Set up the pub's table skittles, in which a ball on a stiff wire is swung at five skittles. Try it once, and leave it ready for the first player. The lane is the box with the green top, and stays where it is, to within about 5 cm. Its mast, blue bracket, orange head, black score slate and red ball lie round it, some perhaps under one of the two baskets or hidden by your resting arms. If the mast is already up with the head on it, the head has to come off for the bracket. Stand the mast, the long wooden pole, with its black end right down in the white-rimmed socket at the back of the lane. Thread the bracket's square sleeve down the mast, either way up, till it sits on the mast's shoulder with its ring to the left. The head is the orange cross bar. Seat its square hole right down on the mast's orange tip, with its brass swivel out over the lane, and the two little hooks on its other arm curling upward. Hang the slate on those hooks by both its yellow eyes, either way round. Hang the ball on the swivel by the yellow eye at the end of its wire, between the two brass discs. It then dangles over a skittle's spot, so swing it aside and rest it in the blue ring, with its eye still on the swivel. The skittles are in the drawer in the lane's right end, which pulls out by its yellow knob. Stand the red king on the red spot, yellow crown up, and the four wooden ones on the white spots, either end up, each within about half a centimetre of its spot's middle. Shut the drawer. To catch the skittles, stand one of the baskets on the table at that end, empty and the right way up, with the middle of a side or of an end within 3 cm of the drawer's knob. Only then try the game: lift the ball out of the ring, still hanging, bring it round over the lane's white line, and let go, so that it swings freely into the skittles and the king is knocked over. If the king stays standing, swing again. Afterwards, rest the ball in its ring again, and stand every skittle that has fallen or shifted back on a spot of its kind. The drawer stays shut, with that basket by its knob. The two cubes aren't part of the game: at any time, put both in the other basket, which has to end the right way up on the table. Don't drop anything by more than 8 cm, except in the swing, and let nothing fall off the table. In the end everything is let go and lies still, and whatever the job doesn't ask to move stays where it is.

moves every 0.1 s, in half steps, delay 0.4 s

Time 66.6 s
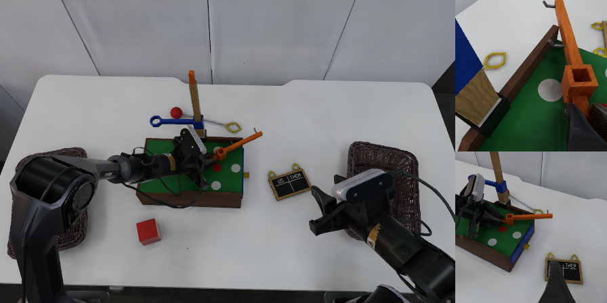C561 R544644310466553578592500540045 L488699353571558540549500413013

R495486513504502501500 L502472501
R491474527509502503500 L501444498
R483452545517502506500 L494410492503500499490
R479430556524502510500 L486388485507498498490
R471418568528502512500 L469376466513494498490
R465412577532500511500 L454378449516490497490
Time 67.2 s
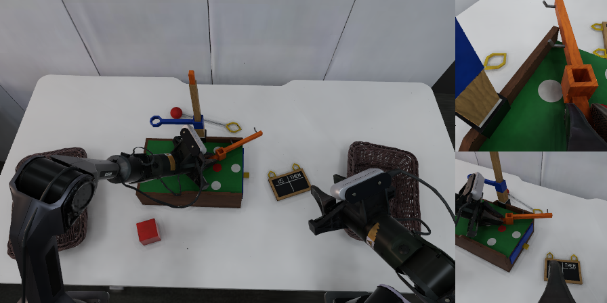C561 R543644311467553578592498540045 L489696352571557540549500413013

R459414583532496511500 L441386431518488498490
R454416586533492509500 L435392425520486496490
R449422588531486508500 L431406417520486496490
R443426588529484508500 L430416415520484496490
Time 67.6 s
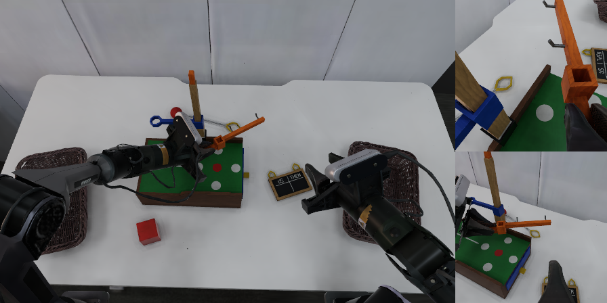C561 R539634322466541585592496539045 L486675349572552546551505414013

R438438589527478507500 L429432417519484494490
R434450589525474506500 L430442419519482494490
R432468587521466507500 L441446461515476494490
R431484584516460508500 L449444502510470495490
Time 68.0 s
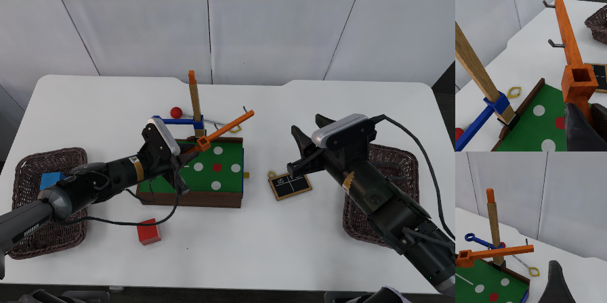C561 R531624337460526588590493543045 L477656335571543556555515418013

R435508573508456507500 L464436557503462497490
R440526564502454507500 L474426595501456498490
R456536548496456507500 L487420620496450494490
R466542537492460506500 L494428631489448494490
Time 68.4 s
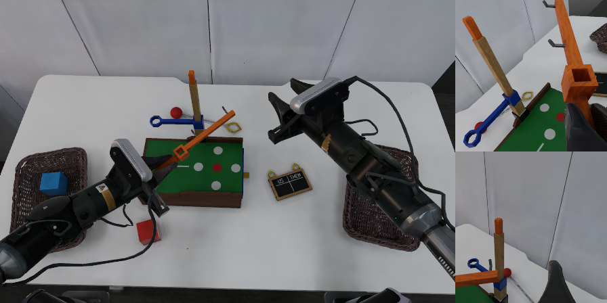C561 R522621352447517583583489555045 L469647326567534566562522425013

R480540523492466506500 L500440625484446492490
R487536514492470506500 L505448616482446492490
R493526508492478506500 L513462597478448490490
R496518507492482506500 L518472584474448489490
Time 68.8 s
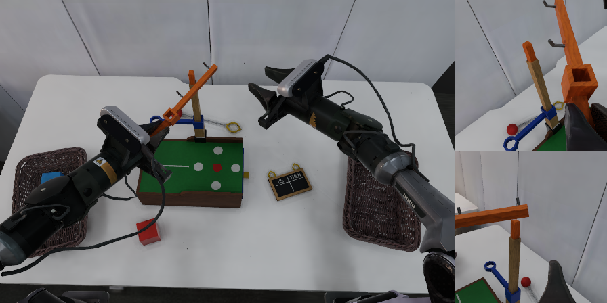C561 R512629364426516565565492576045 L466632344549531582580521444013

R499504504496490505500 L526488561470450488490
R499494504 L531500544468452487490
R499486502 L534516524470458490490
R501484504 L534526512469464492490
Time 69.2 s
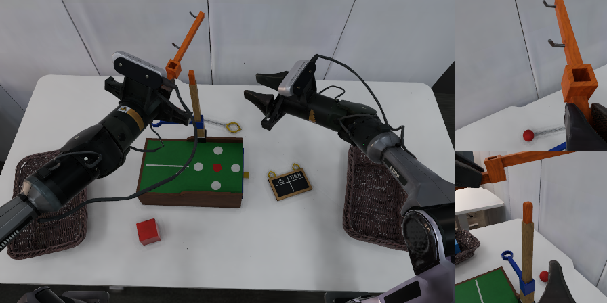C561 R510637365417518552553499585045 L470623362526538589594512467013

R501484504 L520538503479476495490
R501484504 L504546499488486498490
R501488503 L496534501496492501490
R502492501 L493518502499494502490
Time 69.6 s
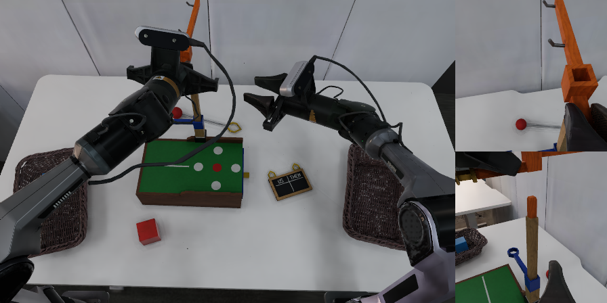C561 R510639365415518550551500586045 L478623368509551586599502488013

R502494501 L495506503
R500494500 L495502503
R500494500 L493502502
R500494500 L493502502
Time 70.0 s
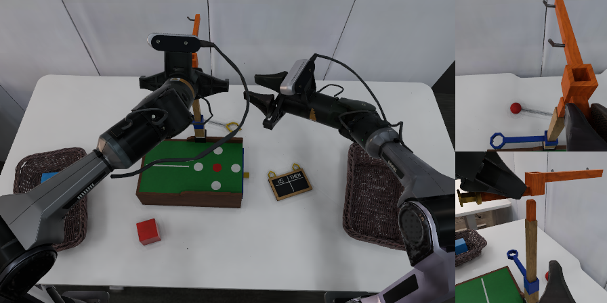C561 R510637366415518550551500586045 L479629367506556583600499494013

R500496500 L495502503
R500496500 L496502501
hold
hold
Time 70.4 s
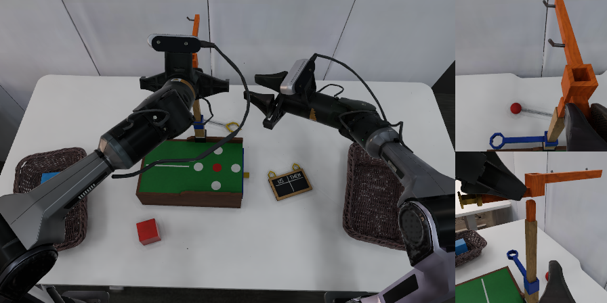C561 R510637366415518550551500586045 L479629367505555583600499494013

hold
hold
hold
hold
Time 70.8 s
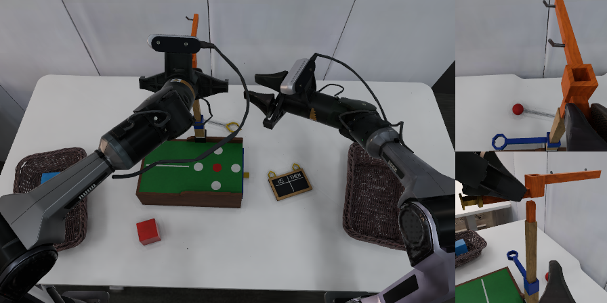C561 R510637366415517551551500586045 L478629368505555584600500494013

L497504495
L495506490500502500490
L495504490
L497494495
L499492497
L501488498
L501488498
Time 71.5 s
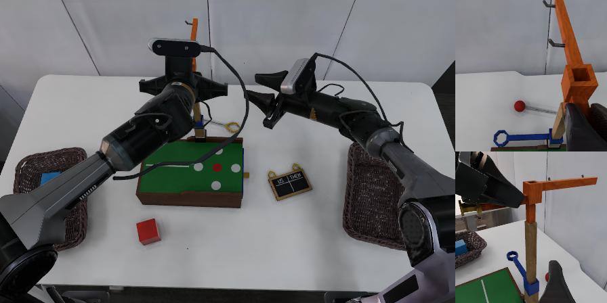C561 R510637366415517551551500586045 L478631367504556583600502494013

L500486500
L500488500
L500492500
L500494500
hold
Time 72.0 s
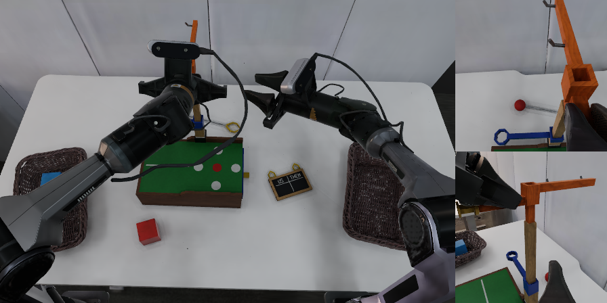C561 R510637366416517551552500586045 L478631366504556583600501494013

hold
hold
L497506501501502498490
L497510501
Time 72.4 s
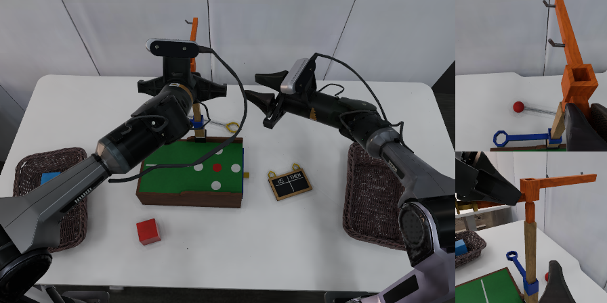C561 R510637366416517551552500586045 L478630366505555583600501494013

L499512502
L497512503
L497514503
L496518501
L496516501
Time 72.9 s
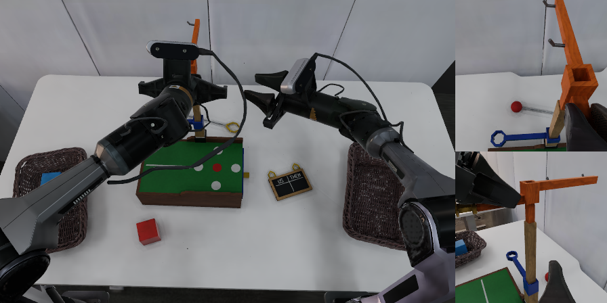C561 R510637366416517551552500586045 L478631366507555583600500492013

L496516501
L497510501
L497506503
L497506503
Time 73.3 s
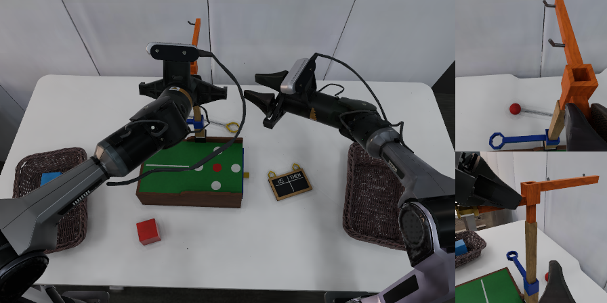C561 R510637366416517551552500586045 L478632366507554584600499492013

L497506503
L499506502
L499506502
L499506502
L499506502
L500504500
L500504500
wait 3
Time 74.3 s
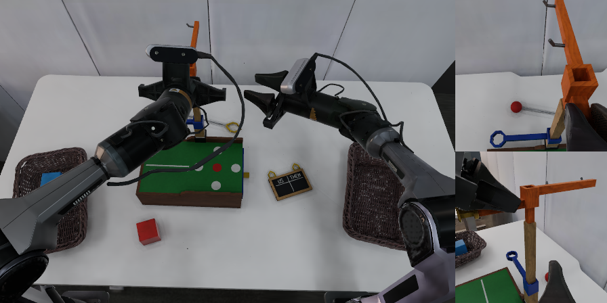C561 R510637366416517551552500586045 L478633366507554584600499492013

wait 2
L500508500
L500514500
L502520501498500499490
L502522501
L502522501
L502520501498500499490
L501520503
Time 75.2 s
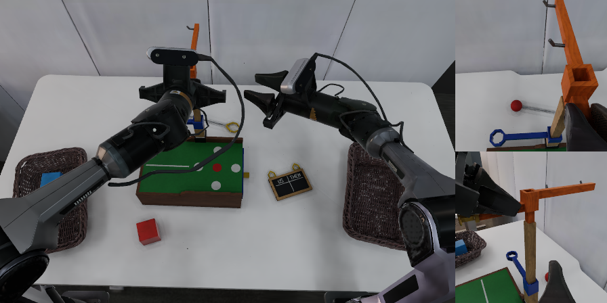C561 R510637366416517551552500586045 L478634366507555583600499492013

L501518503
L499512502
L500510500
L500506500
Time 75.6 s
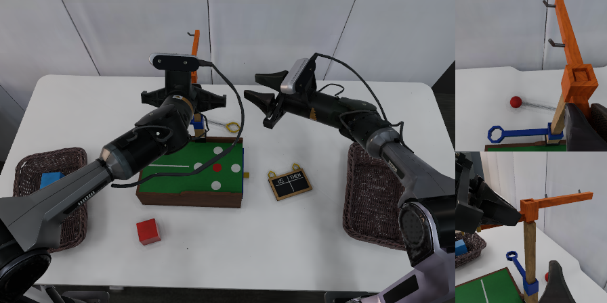C561 R510637366416517551552500586045 L478639366506556583600499493013

L500506500
L500506500497500501524
L501506498497500501524
L500506500497500501518
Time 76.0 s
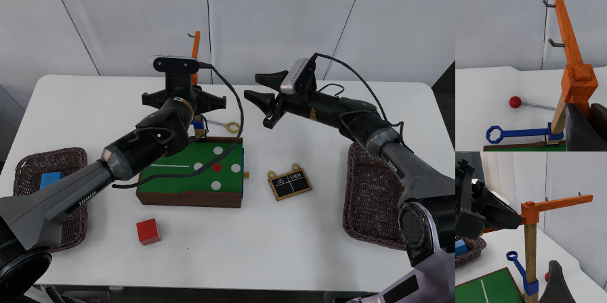C561 R510637366416517551552500586045 L478639366507555583600499493013

hold
hold
hold
hold
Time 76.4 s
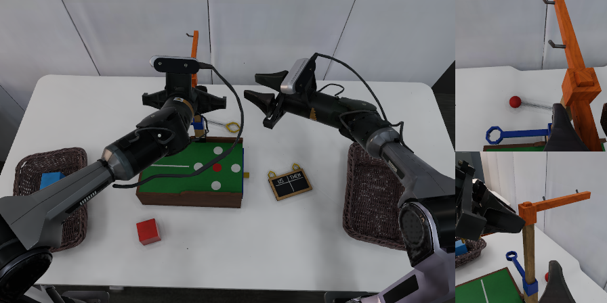C561 R510637366416517551552500586045 L478640366507556583600499493035

hold
hold
hold
hold
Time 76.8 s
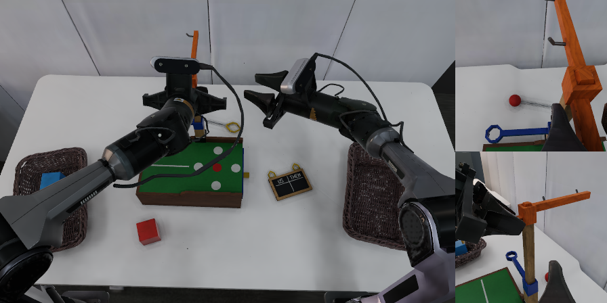C561 R510637366416517551552500586045 L478640366507556582600499492035

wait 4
R505506516507508492500 L499484485
R508512532513514486500 L500470470
R522526554524526474510 L493454453500502500500
R526538566527530465510 L491440440
R537560572527536452513 L461448434496508501500
R544578574521538444508 L433466431490510503500
R553590562515534437512 L413490428488514504500
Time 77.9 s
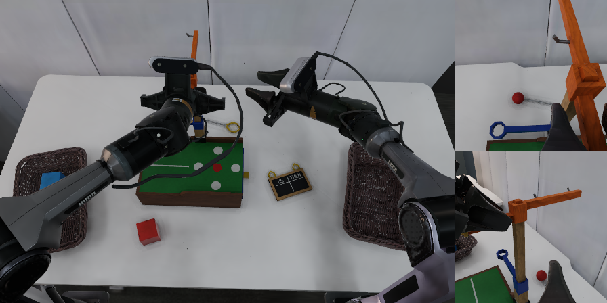C561 R513637370421519558558491581049 L477638363505557582600500494035

R557600551506532432508 L402504429489514502500
R556606534499524430511 L404512423491516501500
R555612519491520427508 L413512420496518499500
R551614500483512427512 L421516414501520498500
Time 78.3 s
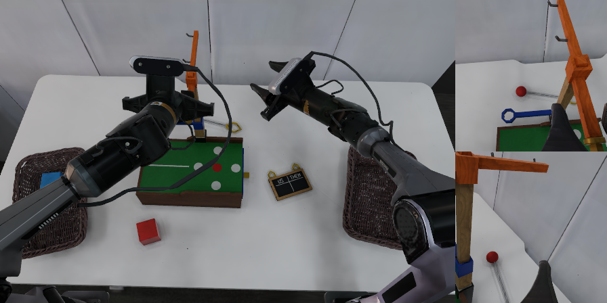C561 R520647381442529576566463565065 L468631353509560579599500489035

R549616487476506426508 L427518412503520497500
R544614471469500430510 L437522411506518494500
R542614457464494431507 L447526414511516493500
R535612440457486435511 L459528423513514494500
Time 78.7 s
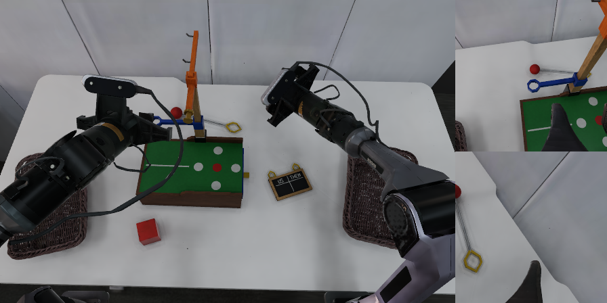C561 R530663385468550581554440559080 L451633339514565575598501481035

R530608430453482440508 L464528431515512494500
R525600420449474445500 L473526442516510497500
R519594412445472450500 L479528451516508497500
R514584403443468455500 L485524463514506496500
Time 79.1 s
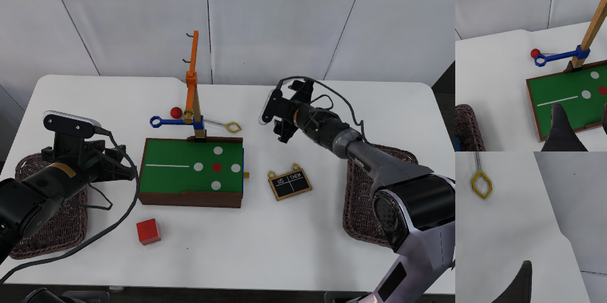C561 R538680379491572569529436571093 L440638325522562575596499473035

R509578398442466459500 L489518471513504498500
R506564401446466467500 L497506484510504497500
R504554406448466474500 L500500494508502496500
R501542416454470480500
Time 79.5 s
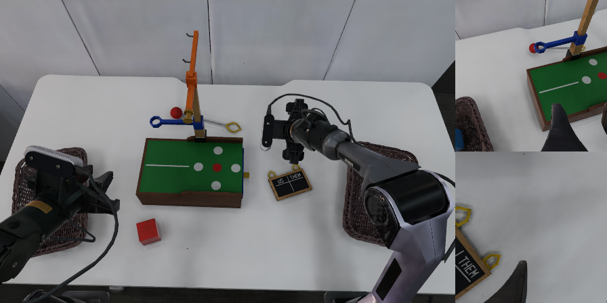C561 R542694365505589545503455589096 L435643315526558578595500469035

R499536423459472484500 L502496501
R498528438466476488500
R498522449472480490500
R501516466481488494500
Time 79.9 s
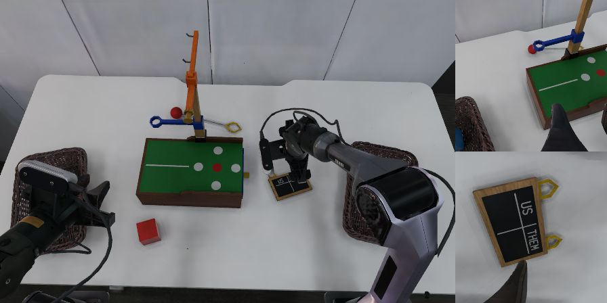C561 R543701350513597520482482597096 L435644313527555579594501467035

R500514481489492496500
R499512489494494498500
R500510494495496496500
R500510494495496496500
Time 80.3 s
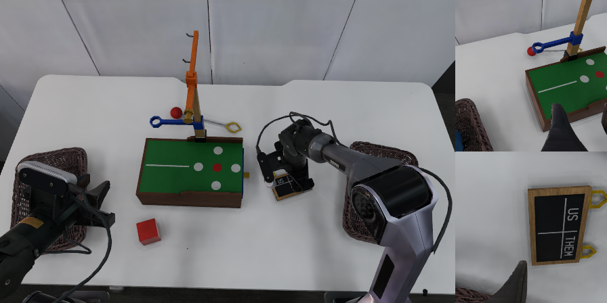C561 R543703343516598508472497596096 L435644313528553580594500467035

R500510494497496497500
R500510494
R501506496
R501506496
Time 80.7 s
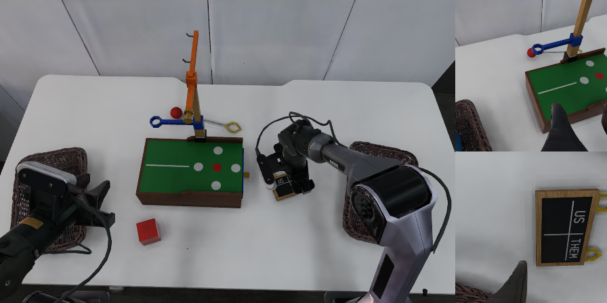C561 R543704342516598507471498596096 L435644313528553580594500467035

R501504496
R501502496
hold
hold
